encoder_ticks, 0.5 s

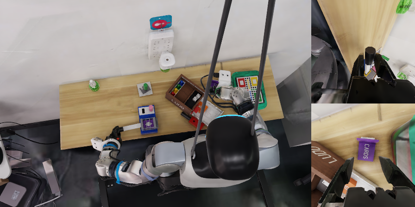R joints -36 -13 21 30 68 51 -43, 321 -94 43, 40 6 -91, -8 -99 -10, 56. L joints 8 28 61 42 -80 70 0, 138 338 50, 73 -9 -67, 68 14 72, 20. Camera -71 178 1220, 27 0 -96, 0 -100 0
1635,1896,2289,2385,2827,2633,1558,56,2144,2362,2745,2530,1142,2842,2048,20

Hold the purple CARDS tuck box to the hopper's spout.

1645,1895,2295,2431,2810,2575,1641,58,2144,2362,2745,2530,1142,2842,2048,0
